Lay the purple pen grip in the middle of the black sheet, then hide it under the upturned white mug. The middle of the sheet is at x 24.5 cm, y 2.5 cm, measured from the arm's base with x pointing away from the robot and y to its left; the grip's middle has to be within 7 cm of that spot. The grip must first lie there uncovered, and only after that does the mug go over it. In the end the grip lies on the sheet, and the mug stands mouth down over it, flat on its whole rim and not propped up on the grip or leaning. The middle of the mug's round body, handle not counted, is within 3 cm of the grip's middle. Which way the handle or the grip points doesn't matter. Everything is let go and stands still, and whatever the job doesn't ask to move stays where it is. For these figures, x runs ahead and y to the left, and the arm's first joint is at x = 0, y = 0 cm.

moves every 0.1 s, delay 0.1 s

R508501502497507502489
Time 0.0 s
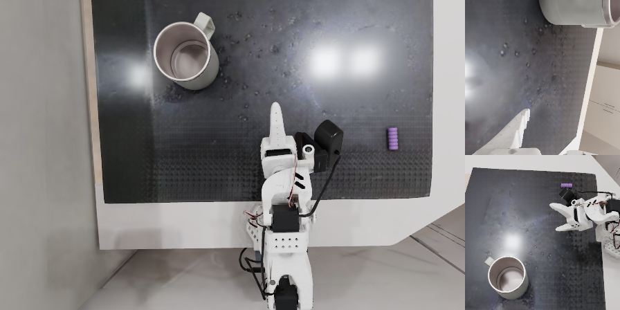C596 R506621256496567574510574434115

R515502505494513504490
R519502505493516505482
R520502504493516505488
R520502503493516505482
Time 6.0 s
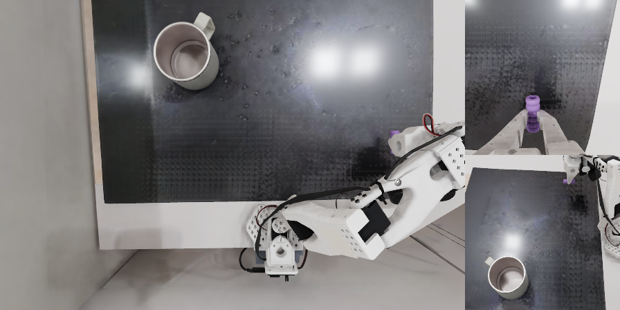C596 R558630246496600500400496493007

R501498501
hold
hold
hold
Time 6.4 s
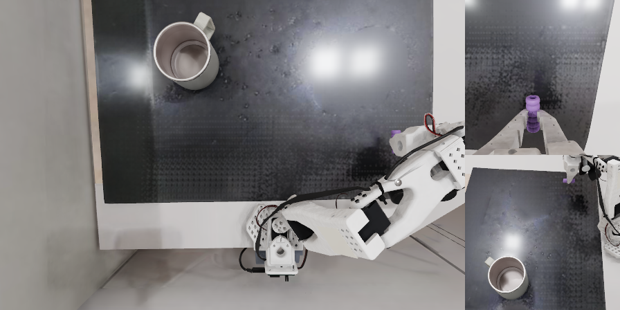C596 R558630246497600501400497493007

R487500508500497500500
R474500516500494499500
R469501519501493499500
R469501518501492499500
R469502518501491499500
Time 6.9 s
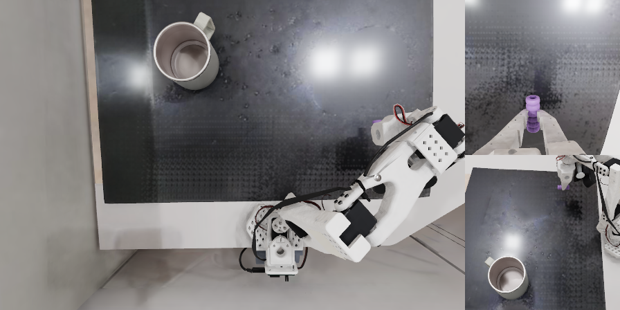C596 R549630251497600501401497488007

R470502518501491499500
R469501517501490499500
R468501518501490499500
R469502517501490499500
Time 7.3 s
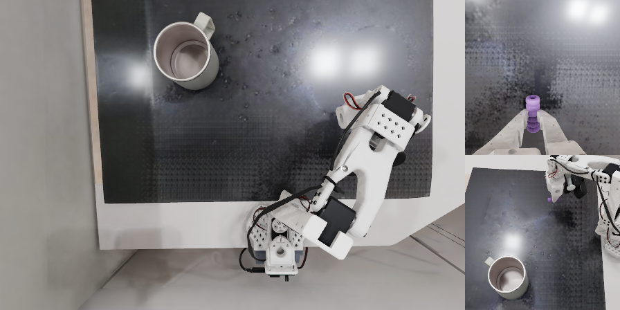C596 R536630258498600501403499476007

R469502517501490500500
R468502517501491500500
R469503517501491500500
R470503519501491500500
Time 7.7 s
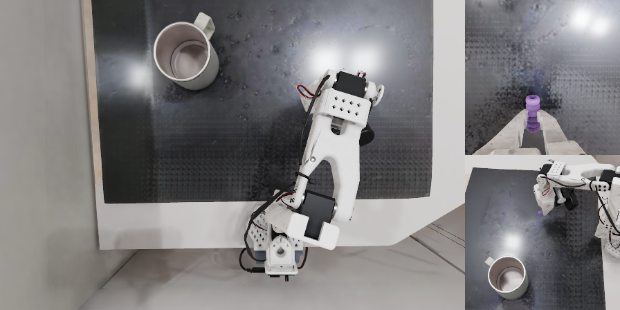C596 R524630265499600503407500464007

R468503519501492500500
R469503517500493500500
R471506514499493500500
R474508512499495500500
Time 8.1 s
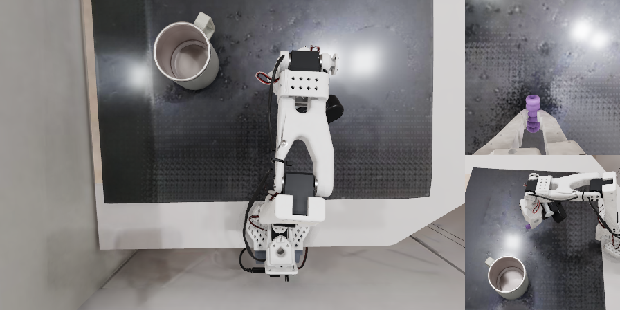C596 R512630273499600506411501455007

R479507509499496500500
R486505505499497500500
R491509502
R494512502
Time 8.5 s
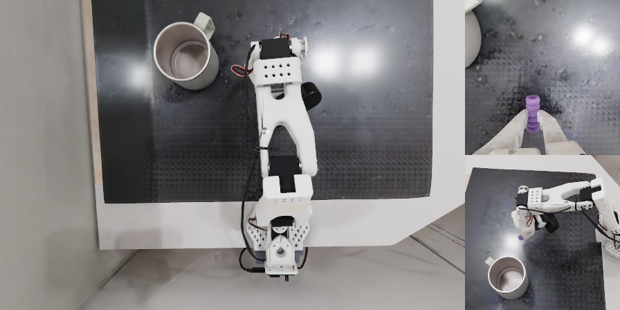C596 R505632277498600506413501451007

R495513502
R495510503
R496507502
R498507501
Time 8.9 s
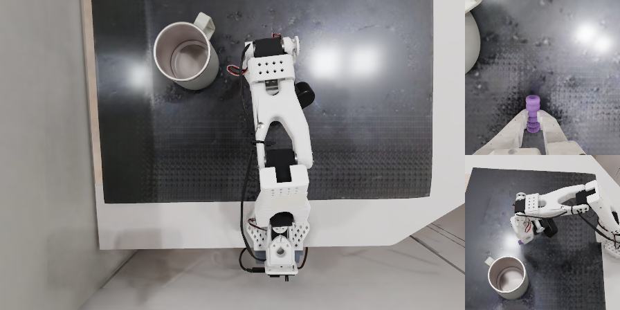C596 R503636277498600504413500451007

R498509501
R499510500
R499509499
R499506499500499500515
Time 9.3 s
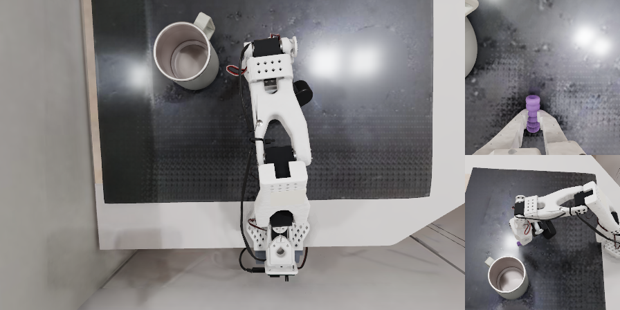C596 R503638278498600506413501451007

R499504499499499500515
R499504498499499500511
R499503498
R499502499
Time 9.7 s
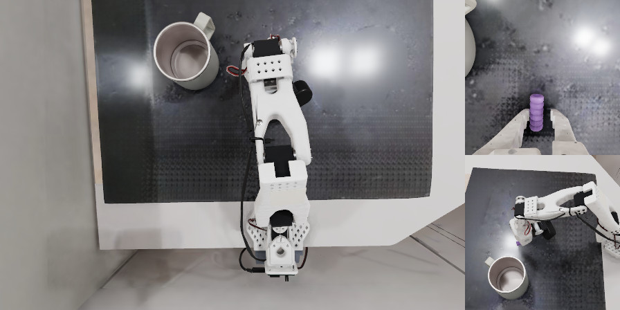C596 R503638278498600506413501451021

R499502499
R499502499
hold
hold
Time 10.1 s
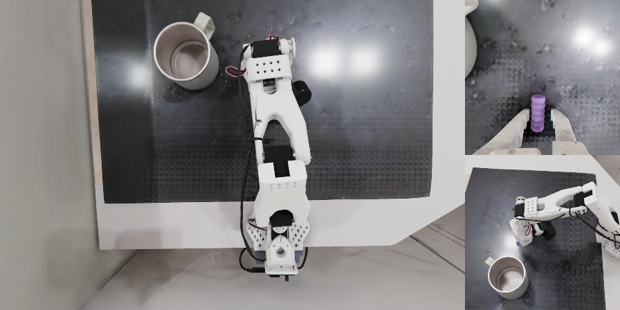C596 R502639278498600506413501451021

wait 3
R499488500
R499475500
R490468501506499501500
R482464505513499502500
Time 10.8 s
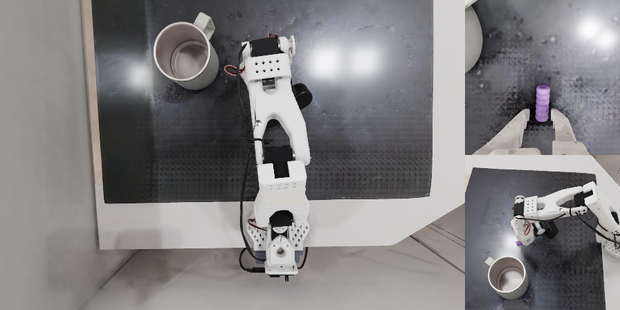C596 R502635276498600503413500450021

R475466497514498504500
R473469490514498505500
R473469487517496506500
R476470485517495508500
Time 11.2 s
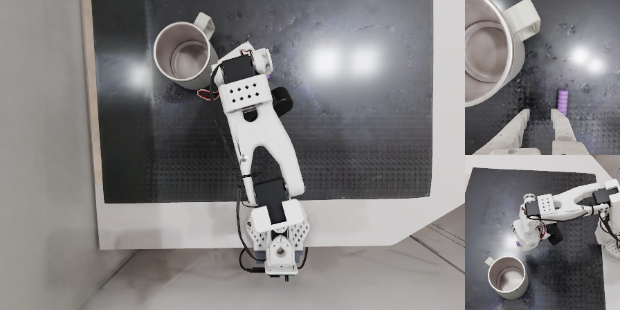C596 R492623275493597522415505448021

R476473486515495508500
R475476489515495509500
R474482494514495510500
R476488497511496510500
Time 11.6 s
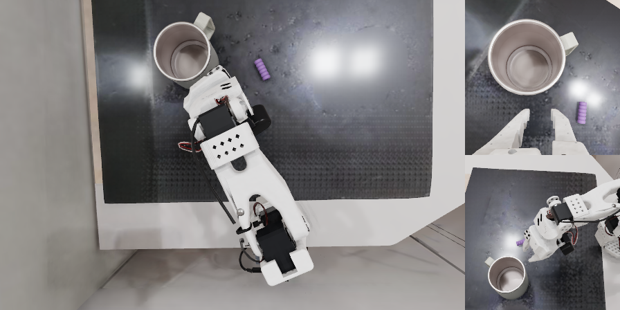C596 R481613270479589540418507443021

R481492499508498508500
R485496500506499506500
R487499501504499506500
R488499501504499505500
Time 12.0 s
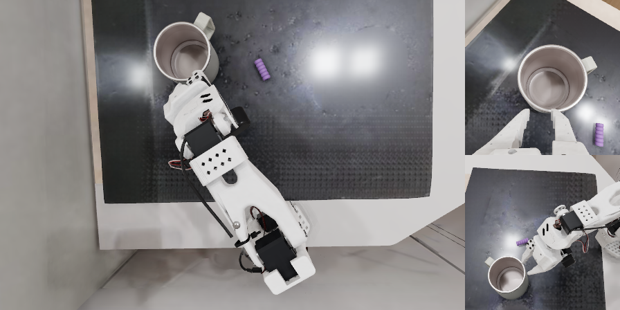C596 R474612270469582548419504441021

R490500501503499504500
R492500501502500503500
R493500501501500503500
R493501501501500503500
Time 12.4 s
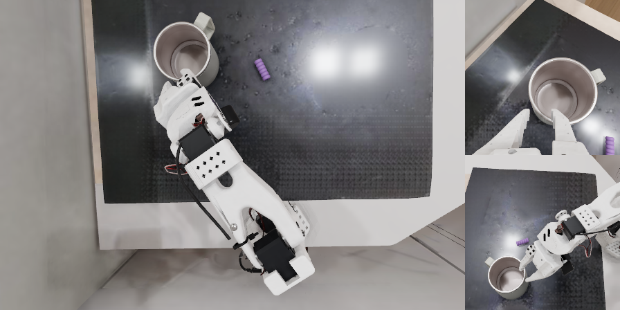C596 R470611270463577552420502441021

R493501501502500503500
R495501500
R498501500
hold
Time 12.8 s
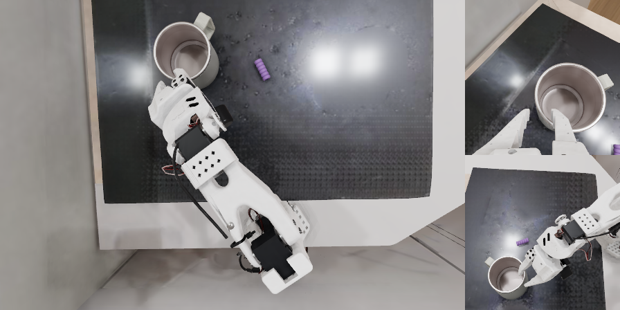C596 R467611271461575553420500440021

hold
hold
R499498501
hold
hold
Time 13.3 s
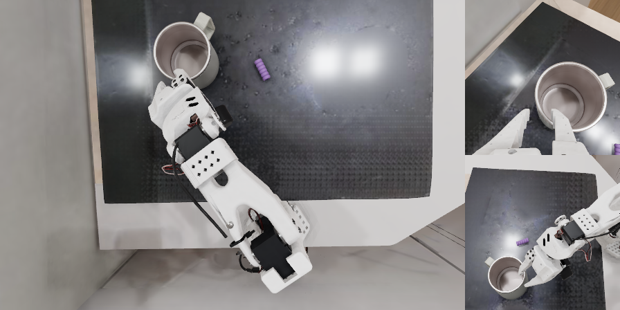C596 R467612271461576552420500440021

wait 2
R495509506500500500500
R489518512
R489519512
R491514510501499500500
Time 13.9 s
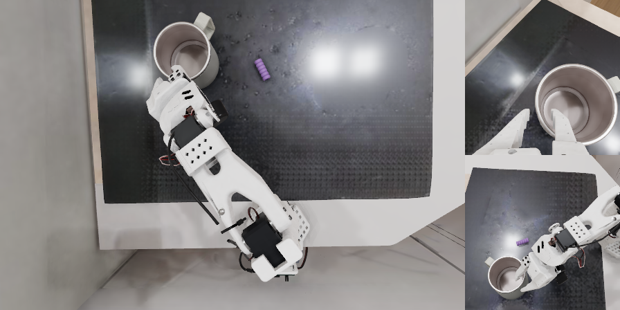C596 R465617273461576552420500440021

R494508507
R496505504
R498501503501500501479
R499499501501500501479
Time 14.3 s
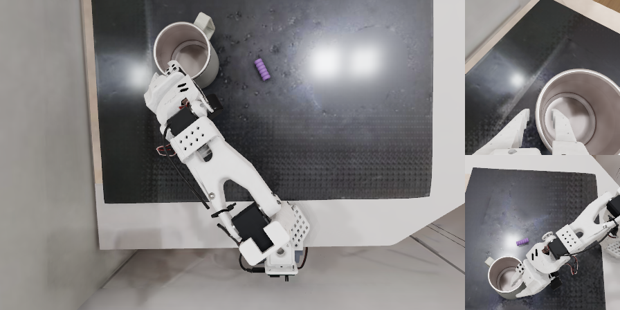C596 R463620276461576552420500440016

R499498501501500500488
R500498501501500500494
R500498501501500500494
R499499501501500500494
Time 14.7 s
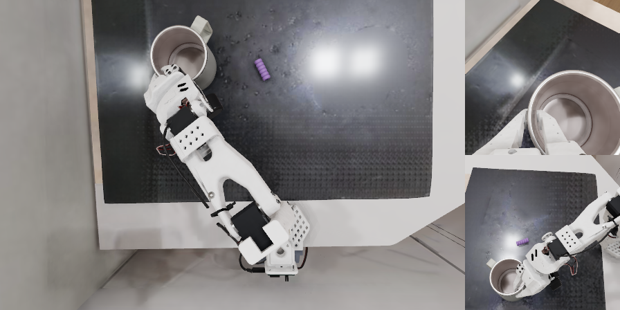C596 R463621276461576552420500440007

R500492501
R500485501
R499474501
R499466501
R497472503504500503494
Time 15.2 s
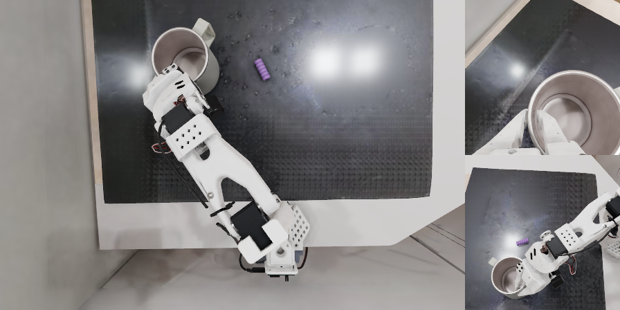C596 R463618275464581547420500440007

R498483503505500504494
R499489501504500503494
R499490501503500502494
R499490502503500502494
R499490501503500502494
R499491501503500502494
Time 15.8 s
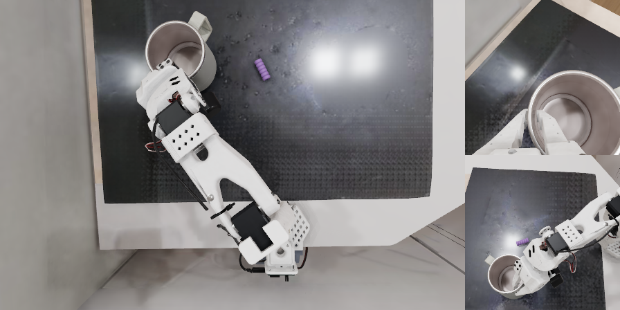C596 R463614275463580548420500440007

R499494501
R499496501
hold
hold
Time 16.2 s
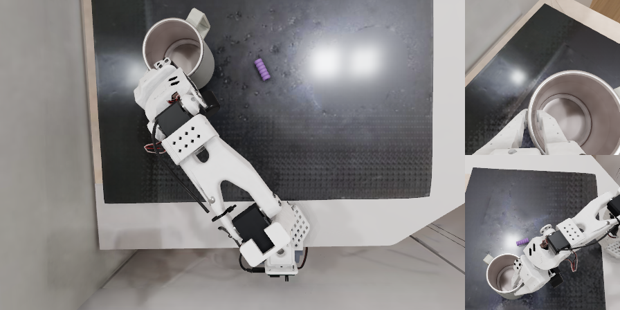C596 R462613276462578550420500440007

hold
hold
R508502498504495495494
R515502497508490491494
R518504497509489489494
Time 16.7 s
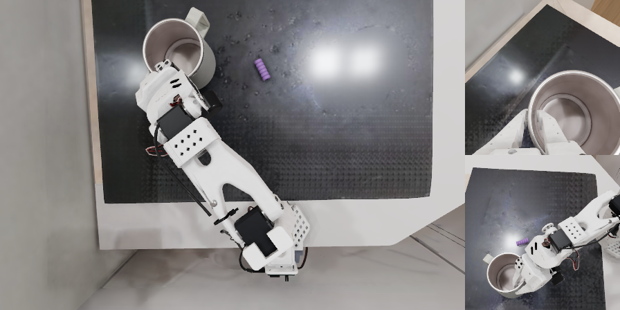C596 R463612275462577550424505435007

R519505497509489489494
R519505497509490489494
R518505496508490488494
R518505497508490488494
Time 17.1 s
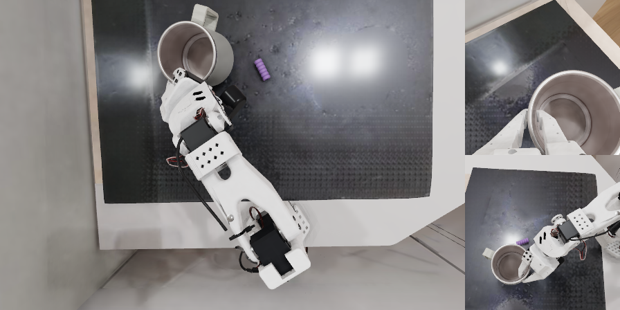C596 R470613273464576554440525424007

R519505497508490488494
R519505496508491488494
R519504496508491488494
R519504497508491487494
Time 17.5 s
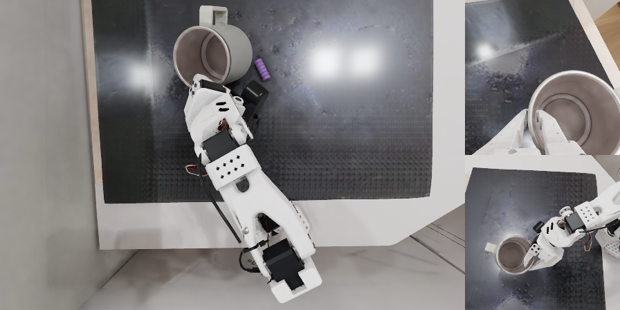C596 R477615271468576557459543420007

R519505497508491487494
R519505496508491487494
R519505496507492486494
R520505497506492486494
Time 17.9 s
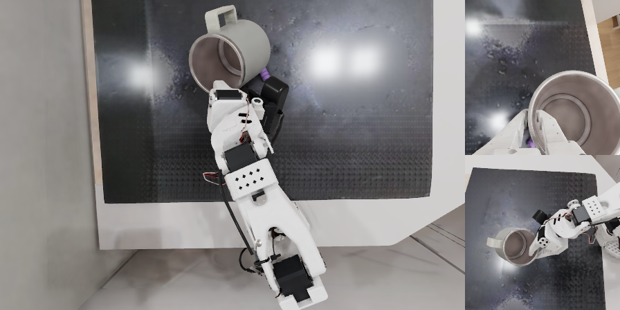C596 R485616269473575561482558421007

R520504497507492485494
R520505496506493485494
R520505496506493485494
R520505496505494485494
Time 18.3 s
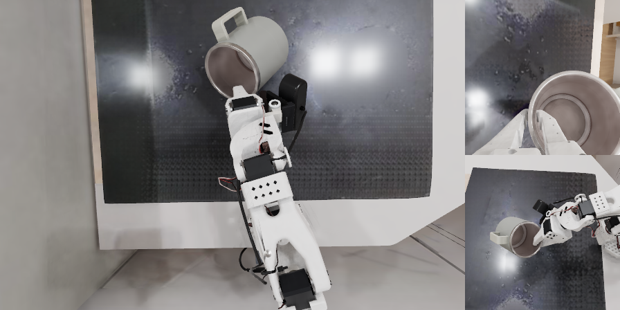C596 R492617268480574564507566425007

R520504496505494485494
R521504496504494484494
R521505495504494483494
R521505495503495483494
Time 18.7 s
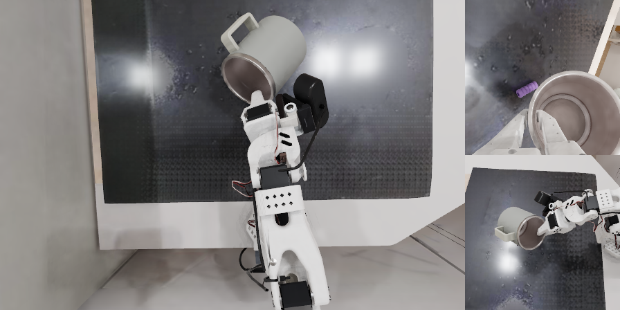C596 R500618266489573568531567433007

R520506495502495484494
R520506495501495483494
R520506495500495483494
R520505495500496483494
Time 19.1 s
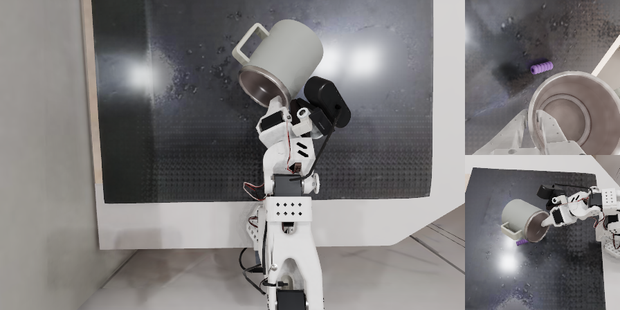C596 R508620264499572570554559440007

R520505495500496483494
R519505496499496483494
R519505496498496483494
R519505495498496483494
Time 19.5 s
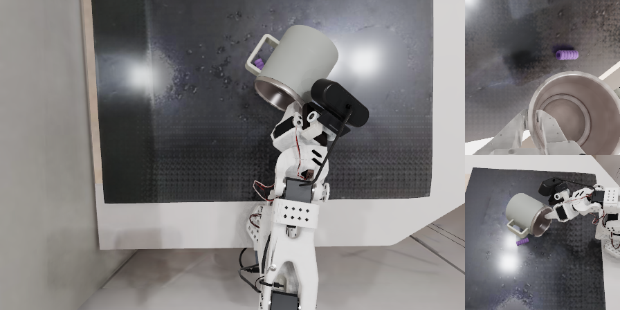C596 R515622262510571570572543446007

R519505495497496483494
R519505495496496483494
R520505495496496484494
R519507495494496484494
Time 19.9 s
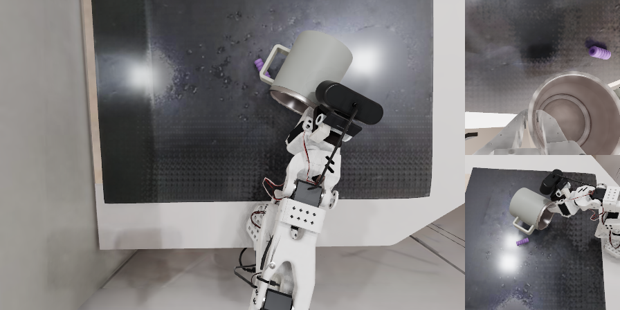C596 R523622261521569570585521453007

R519508494492496485494
R517511493492497487494
R515512493493497489494
R508510495495499494494
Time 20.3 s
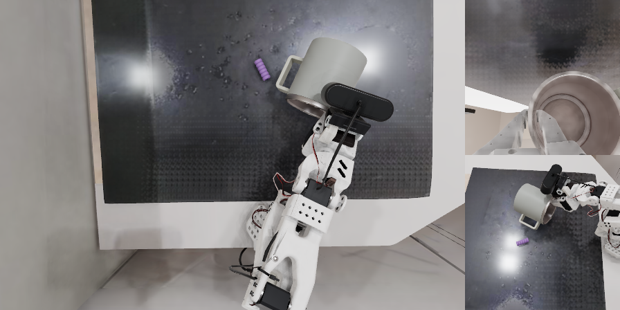C596 R530624260532567567591498459007

R503512496496500499494
R502513497497500499494
R502514496497500499494
R502513496497500499494
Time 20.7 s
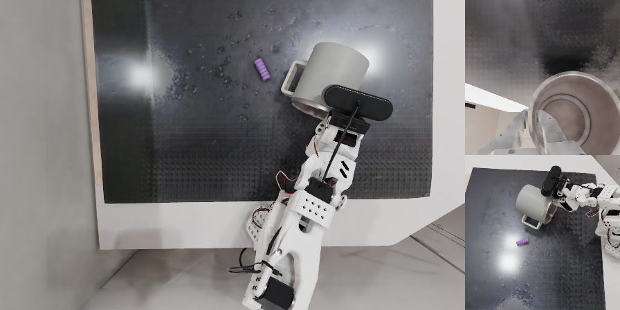C596 R532627259534567566592492460007

R501513497
R500513497497501501494
R499513497497501502494
R499510496497501502494
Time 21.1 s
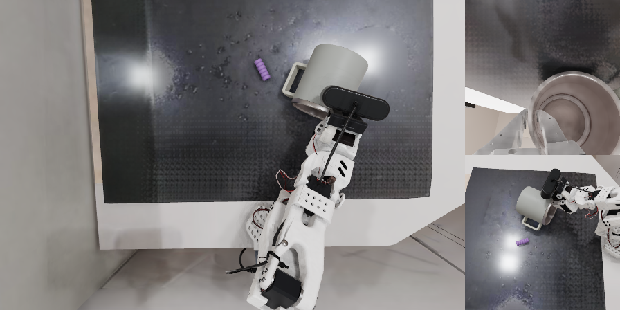C596 R532629259535566566591491461007

R498509495497501502514
R498508495496500502512
R498508495496500502509
R498510494495501503500
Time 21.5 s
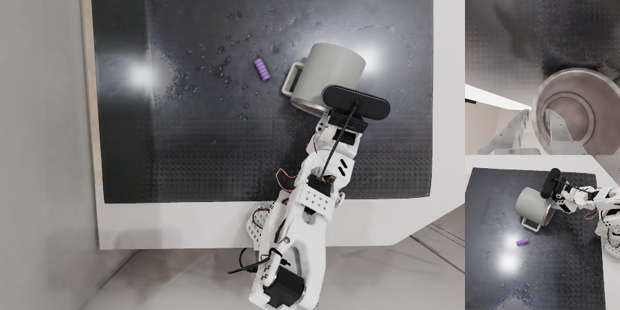C596 R533629260536564568591491460016

R498509494495500503500
R499506496497500501500
R499505497
R499504498
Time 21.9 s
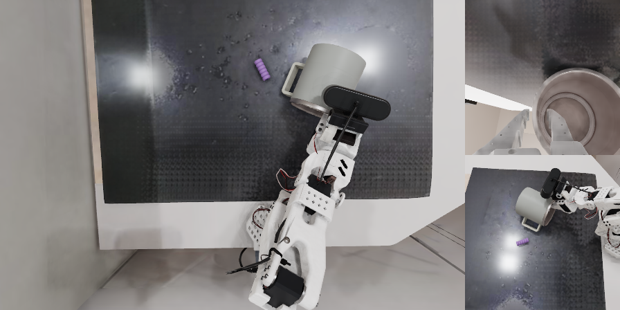C596 R533629260536565567591491460017

R499502498
hold
hold
hold
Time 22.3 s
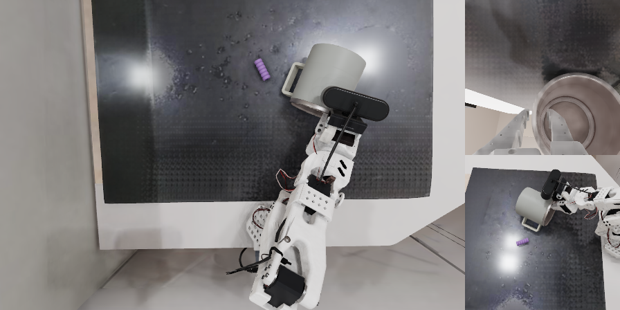C596 R532630259536566566591491460017

hold
R495491491
R490482483
R492474483500501501511
R491472481496502504511
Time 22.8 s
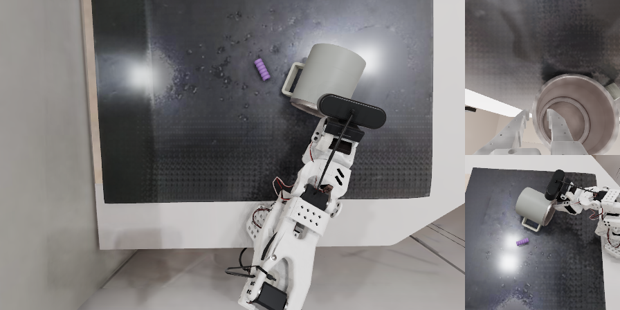C596 R530628255534570563592491461019

R495472487492502506525
R500474497492502506520
R502488504486501510533
R505494511485501511524
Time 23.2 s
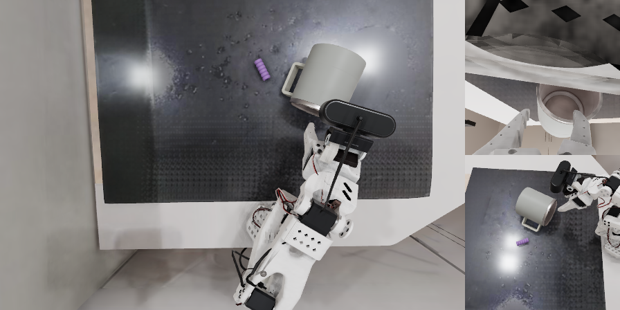C596 R528618250528580552592493461047

R510500517484502511536
R513504521485503511525
R514505523486502510534
R513505522488501508523
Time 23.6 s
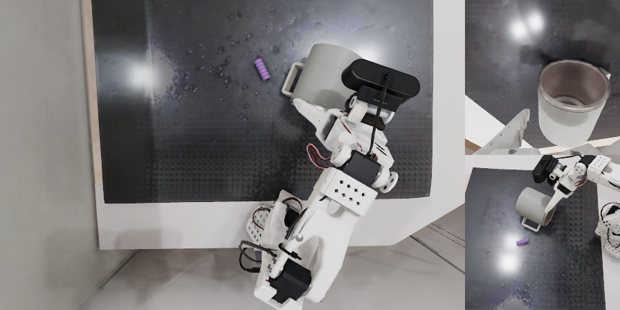C596 R532618257516593532592498460089

R511504518491501506514
R507502515493501505511
R503500514495500504508
R501500513496499503506
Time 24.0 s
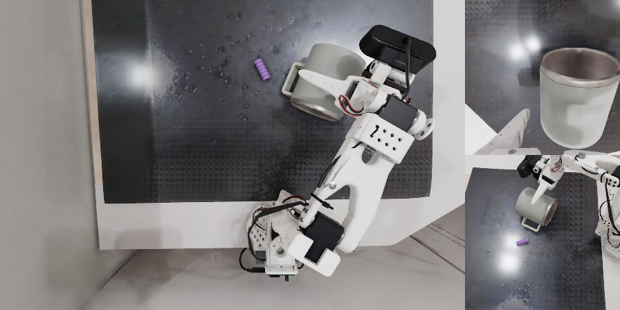C596 R536620264508598519591500460111

R501500511497499502500
R500500510498499502500
R500500509497499502500
R500500508497499502500
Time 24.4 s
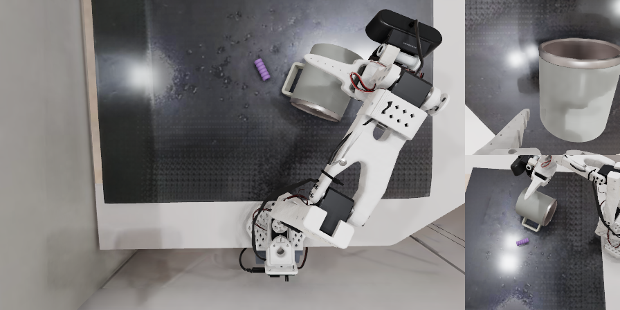C596 R538620268505599514592501460114

R499500508
R499500507498500501500
R499500504
R499500503
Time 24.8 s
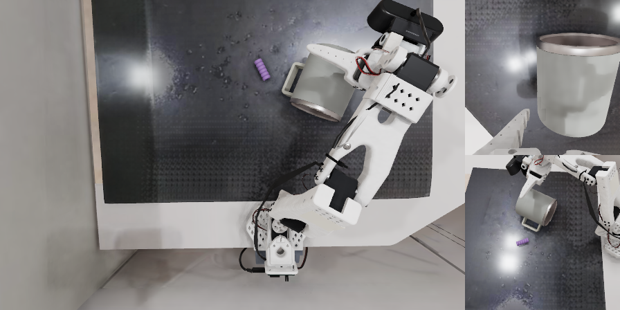C596 R538620270503599511592501461114

R498499502
R499499501
R499500501
R499500501
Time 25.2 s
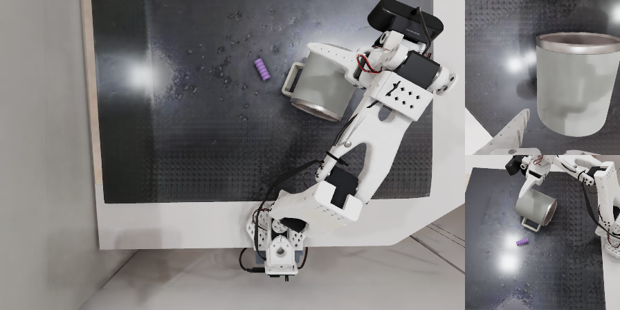C596 R538620270503599511592501461114

R499500501
hold
hold
hold
